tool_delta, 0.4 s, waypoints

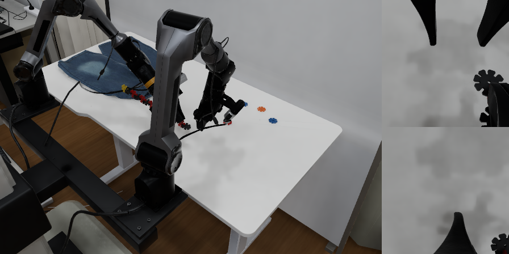R 47 683 813, -17 98 9, -54 -1 -84, 49. L -36 681 831, 60 64 -49, -56 -10 -82, 1. Camera 794, 0 66 76, 100 0 0

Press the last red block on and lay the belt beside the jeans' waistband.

R511364537497517460501 L490473489497509450499
